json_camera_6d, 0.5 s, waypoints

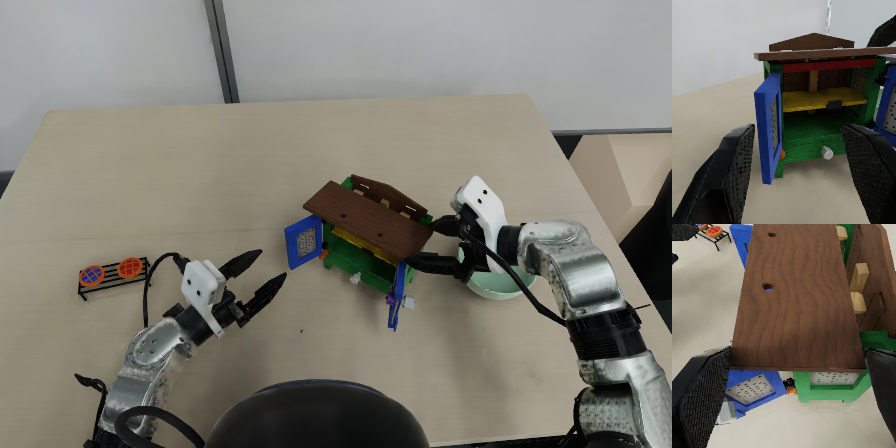R 120 28 601, -77 -1 63, 53 -56 64, 73. L -93 58 601, 71 -59 39, 70 56 -43, 49. Camera 671, 2 -63 -78
{"right": {"position": [0.120, 0.028, 0.601], "rotation": [-0.345, -0.829, -0.439, 0.531, -0.558, 0.637], "gripper": 0.073}, "left": {"position": [-0.093, 0.058, 0.601], "rotation": [-0.037, -0.581, -0.813, 0.704, 0.562, -0.434], "gripper": 0.049}}

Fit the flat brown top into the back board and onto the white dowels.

{"right": {"position": [0.122, 0.024, 0.602], "rotation": [-0.339, -0.832, -0.439, 0.538, -0.554, 0.635], "gripper": 0.033}, "left": {"position": [-0.093, 0.058, 0.601], "rotation": [-0.037, -0.582, -0.813, 0.704, 0.562, -0.435], "gripper": 0.050}}
